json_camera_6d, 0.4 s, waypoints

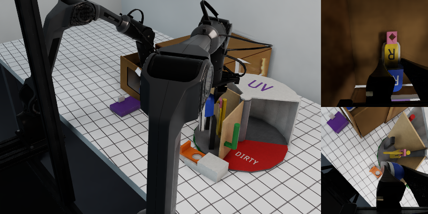R 122 -25 882, 3 62 78, 100 -2 -2, 34. L -25 -73 1248, 15 78 61, 58 43 -69, 45. Camera 626, 0 -85 -53
{"right": {"position": [0.122, -0.025, 0.882], "rotation": [-0.004, -0.781, 0.624, 0.999, -0.023, -0.022], "gripper": 0.034}, "left": {"position": [-0.025, -0.073, 1.248], "rotation": [0.799, -0.460, 0.388, 0.582, 0.426, -0.693], "gripper": 0.045}}

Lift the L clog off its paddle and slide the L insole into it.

{"right": {"position": [0.122, -0.031, 0.877], "rotation": [0.000, -0.790, 0.613, 0.999, -0.020, -0.027], "gripper": 0.000}, "left": {"position": [-0.025, -0.073, 1.248], "rotation": [0.799, -0.460, 0.388, 0.582, 0.426, -0.693], "gripper": 0.000}}
